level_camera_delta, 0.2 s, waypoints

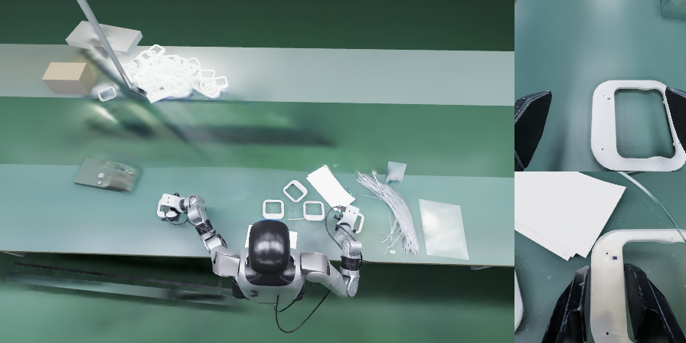R 370 1144 379, 30 66 69, 91 0 -40, 24. L -403 1123 402, -87 49 1, 2 1 100, 81. Camera 1188, -1 89 46, 100 1 0

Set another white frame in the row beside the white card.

R383501503499438500476 L500500501500500500501
